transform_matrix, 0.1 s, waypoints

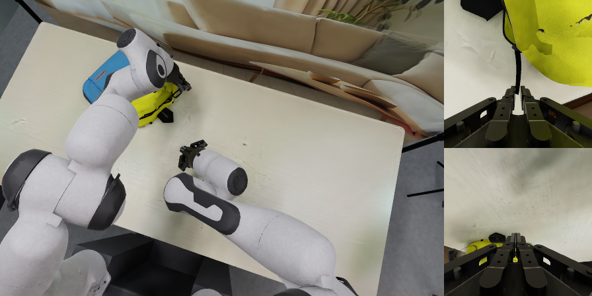R 494 10 90, 26 63 -73, -92 40 2, 1. L 745 90 62, 13 -37 -92, 72 67 -16, 9. Camera 324 -178 1003, 23 7 -97, 28 -96 0
right matrix: -0.308 -0.915 0.259 0.494 -0.668 0.402 0.627 0.010 -0.678 0.020 -0.735 0.090; gripper: 0.001
left matrix: -0.677 0.724 0.135 0.745 0.643 0.670 -0.370 0.090 -0.359 -0.164 -0.919 0.062; gripper: 0.009

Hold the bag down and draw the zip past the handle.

right matrix: -0.242 -0.946 0.216 0.477 -0.699 0.324 0.638 -0.005 -0.673 0.003 -0.739 0.101; gripper: 0.000
left matrix: -0.647 0.758 0.076 0.749 0.712 0.637 -0.296 0.086 -0.273 -0.138 -0.952 0.055; gripper: 0.000
